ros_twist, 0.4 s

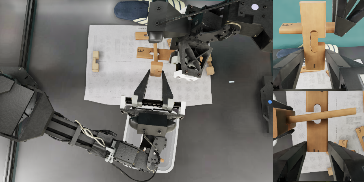R 75 -55 245, 3 36 -93, 100 -9 0, 27. L 26 -16 217, 100 -8 1, -8 -100 2, 27. Camera -141 14 790, 22 3 -98, 3 -100 -2

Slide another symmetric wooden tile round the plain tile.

right_twist: {linear: {x: 0.007, y: -0.002, z: 0.000}, angular: {x: -0.01, y: -0.01, z: -0.02}}
right_gripper: {position: 0.000}
left_twist: {linear: {x: -0.007, y: -0.001, z: 0.000}, angular: {x: 0.00, y: 0.00, z: -0.01}}
left_gripper: {position: 0.000}
